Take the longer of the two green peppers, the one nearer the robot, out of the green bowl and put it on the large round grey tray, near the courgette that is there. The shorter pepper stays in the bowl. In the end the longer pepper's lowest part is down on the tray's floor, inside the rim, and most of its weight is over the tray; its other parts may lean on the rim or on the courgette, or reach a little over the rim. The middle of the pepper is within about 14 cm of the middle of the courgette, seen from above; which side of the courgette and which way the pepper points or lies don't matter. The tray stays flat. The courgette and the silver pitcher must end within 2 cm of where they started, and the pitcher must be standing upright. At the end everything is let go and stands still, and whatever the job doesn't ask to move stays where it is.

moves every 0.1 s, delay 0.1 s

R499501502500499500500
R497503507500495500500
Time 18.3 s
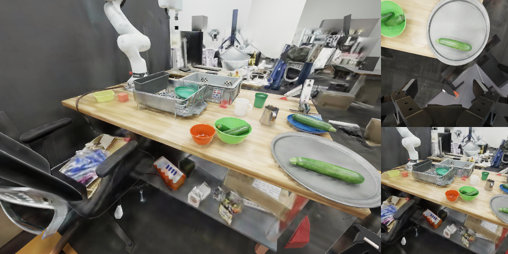C532 R598498321500600501596501473085

R494506516500490500500
R491510525500484500500
R487515532500479500500
R483520538499475500500
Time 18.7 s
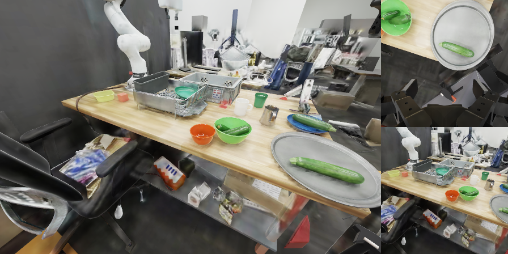C532 R596500327500600501599501487085

R479525542499471500500
R476531545499468499500
R472537546500465499500
R469543547500464500500
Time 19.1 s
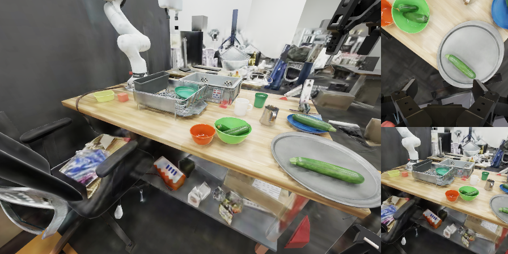C532 R587511345500600501596500529085

R466548546500463500500
R465553543499462500500
R463557539499462499500
R463560534499463500500
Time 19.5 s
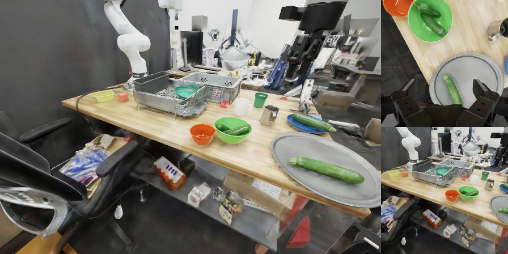C532 R575529361500600501571500570085

R463562529500464500500
R465561524499466500500
R467559519499469499500
R471555514499472499500
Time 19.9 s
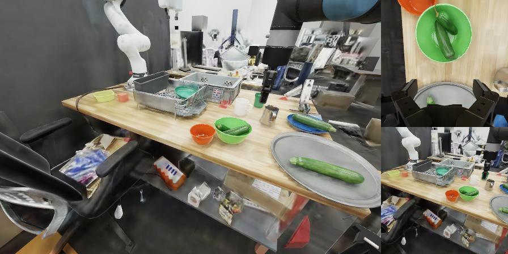C532 R562551371500600500535500594085

R475549509500476500500
R480541506500480500500
R485532503499485500500
R491521501499491499500
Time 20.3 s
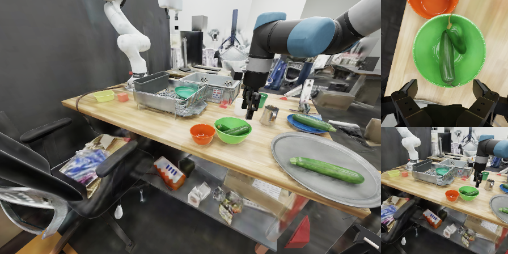C532 R555565374500600501511499599085

R496510500499496500500
R498504499
R499502499
R500502499
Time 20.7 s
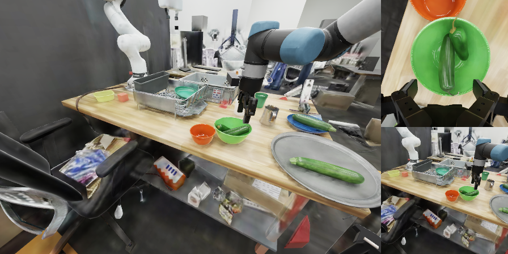C532 R553568375500600500506500600085

R500502499
R501503498
R501502499
hold
hold
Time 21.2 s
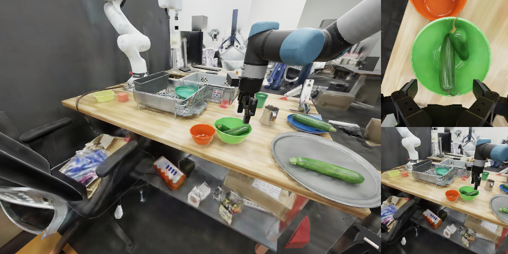C532 R553568375500600500505500600085

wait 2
R499507500500500500472
R499512501500500500472
R498516502500500500473
R497515502500500500488
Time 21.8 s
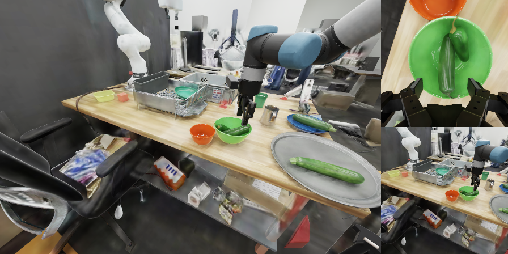C532 R553572375500600500505500600057

R497511501
R497509501
R498509501
R498510501
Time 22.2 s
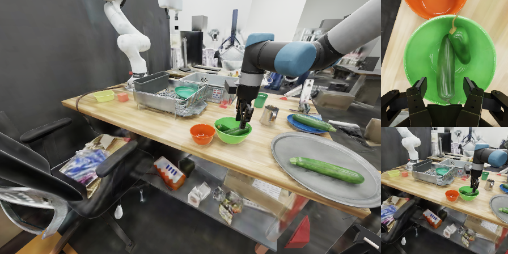C532 R552576375500600500505500600057

R498509501
R498509500
R499509500
R499507500
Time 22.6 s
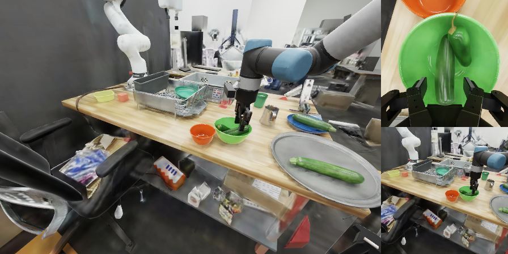C532 R552579376500600500505500600057

R499507499
R499506499
R499506499
R499505499
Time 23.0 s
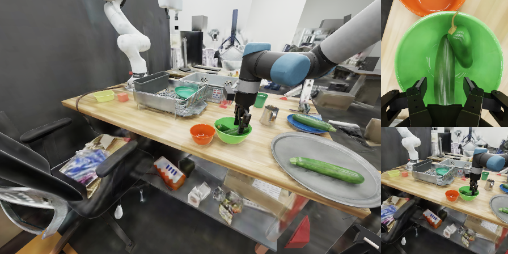C532 R552581376500600500505500600057

R499505499
R499505499
R500504499
R500504498
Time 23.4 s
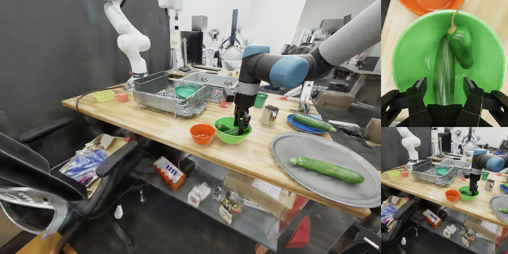C532 R552583376500600500505500600057

R499504498
R499504499
R499503499
R500503499
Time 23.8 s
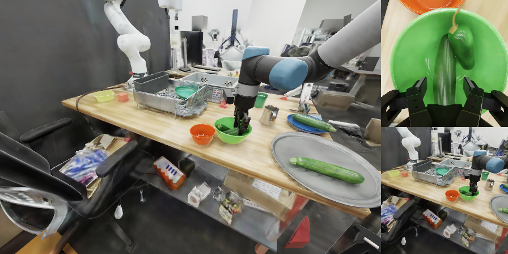C532 R552584376500600500505500600057

R499503500
R499503499
R499503500
R500503500
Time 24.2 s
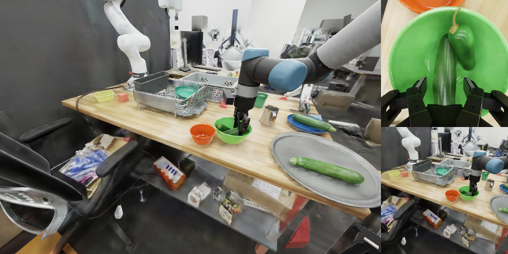C532 R552585376500600500505500600057

R500503500
R500502500
R499503499
R500502499
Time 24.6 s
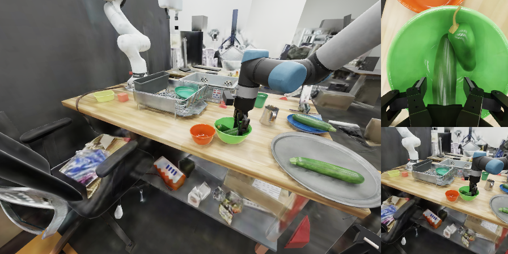C532 R552586376500600500505500600057

hold
hold
hold
hold
R500500500500501500460
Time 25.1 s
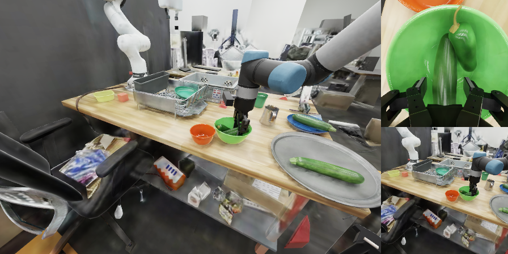C532 R552586376500600500505500600057

R499500500500501500460
R499499500500500500460
R500499500500500500460
R500499500500500500470
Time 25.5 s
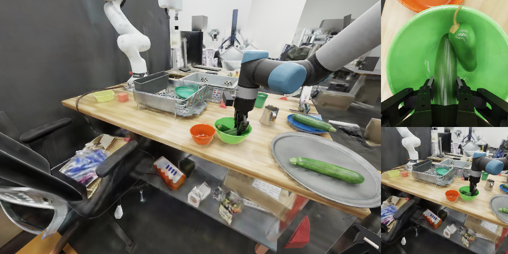C532 R552586375500600500506500600030

R500499501500500500470
R500499501500500500470
hold
hold
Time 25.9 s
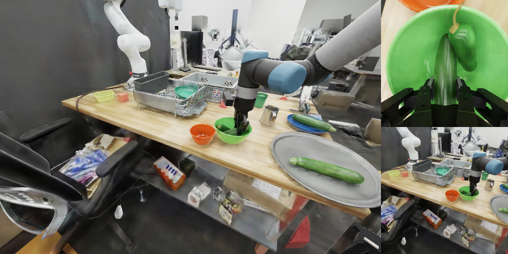C532 R552586376500600500506500600030

R502483501
R507446499
R512413495
R512417494
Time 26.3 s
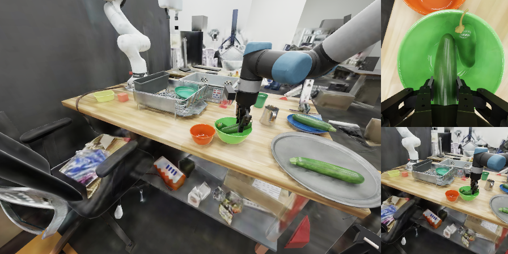C532 R553576375500600499506501600030

R507454497
R502486500
R501498501
R501498501
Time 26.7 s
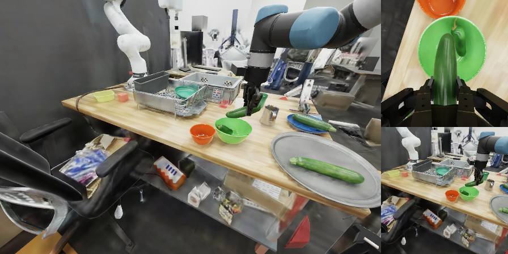C532 R556559374500600500506500600030

R500498501
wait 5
R507502501
R526510501498500502490
R552521500496499506490
R575530495495499510490
R589535487496499512490
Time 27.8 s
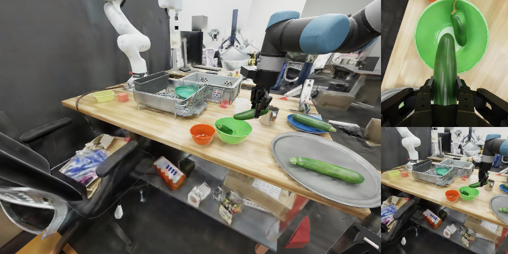C532 R571565374493600496505504600030

R593536477497500514490
R590534468499501516490
R580528463502501517490
R566522461505501515490
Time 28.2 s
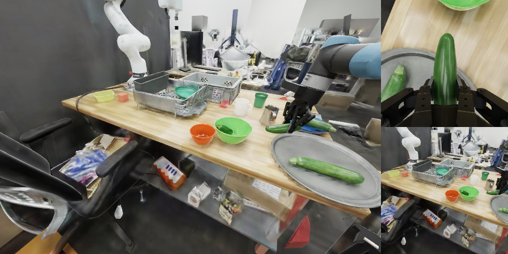C532 R604578364474596494505507600030

R550516463506501513490
R534511470506502510490
R520507480504501506490
R508503491502501503490
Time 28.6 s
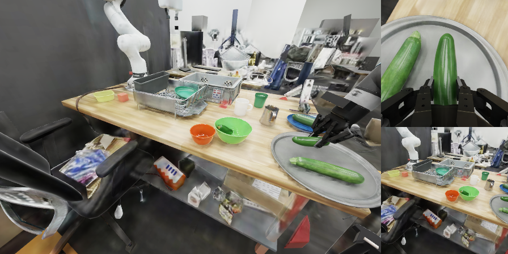C532 R619582353461592502506500600030

R502501497
hold
R499501498
R499501498
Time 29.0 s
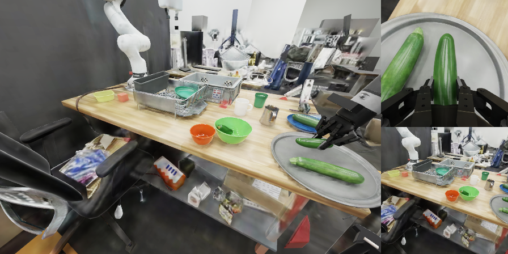C532 R619582352461592502506500600030

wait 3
R500504500
R500507500
R500509500
R500508499
R499508499
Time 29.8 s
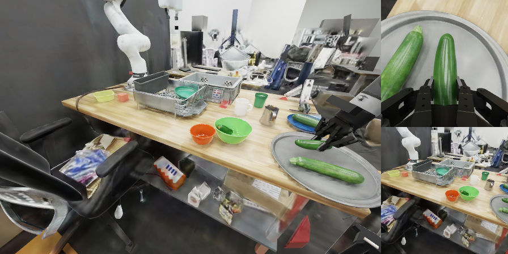C532 R619584352461592503506500600030

R499508499
R499508499
R500507499
R499506498
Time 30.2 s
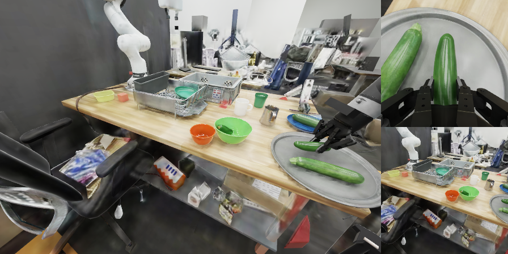C532 R619586352461592503506499600030

R499506499
R499505499
R500505499
R500505499
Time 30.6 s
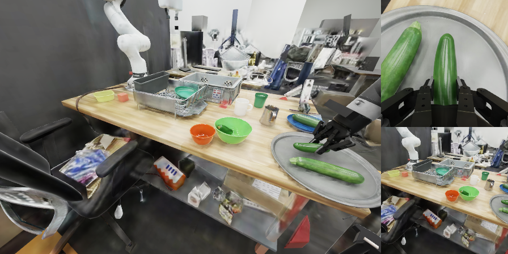C532 R619588352461592503506500600030

R499505499
R499505499
R499504499
R499505499
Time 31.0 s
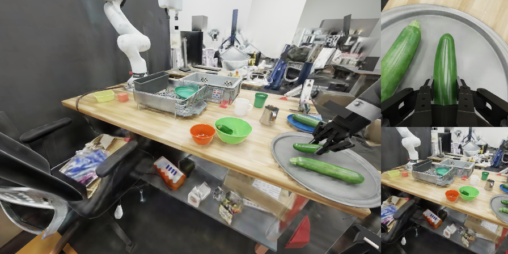C532 R619589352461592503506499600030

R499505499
R499505499
R499505499
R499505499
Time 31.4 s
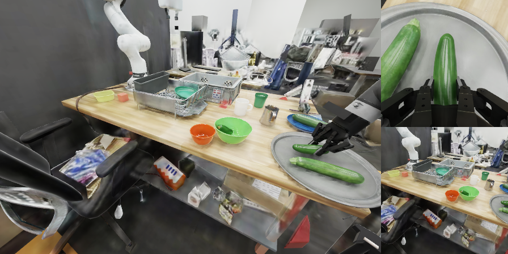C532 R619590352461592503506499600030

R499505499
R499504499
R499503499
R499502499
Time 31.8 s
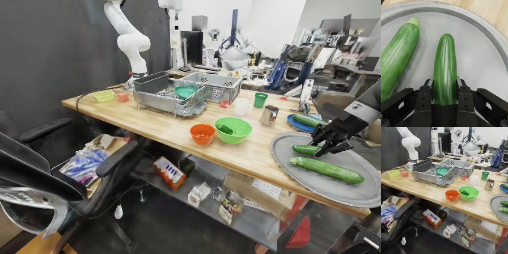C532 R619591352461592503506499600030

R499502499
R499502499
hold
hold
hold
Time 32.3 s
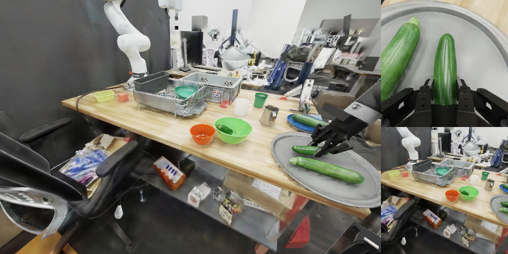C532 R619591352461592503506500600030

R500500500500500500538
R500500500500500500538
R500500500500500500538
R500500500500500500531
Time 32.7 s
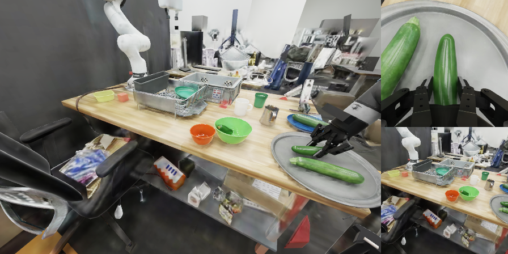C532 R619591352461592502506500600050

R500500500500500500518
R500500500500500500506
hold
hold
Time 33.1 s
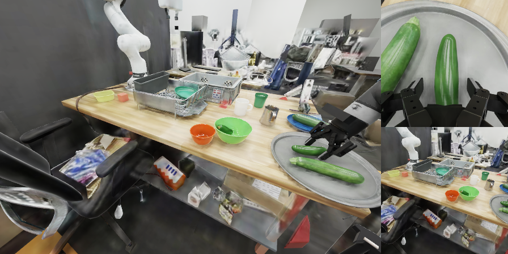C532 R619591352461592502506500600068

R501492501500500498500
R502471504499499494500
R503444505499499488500
R503425504499500485500
R501425499500500485500
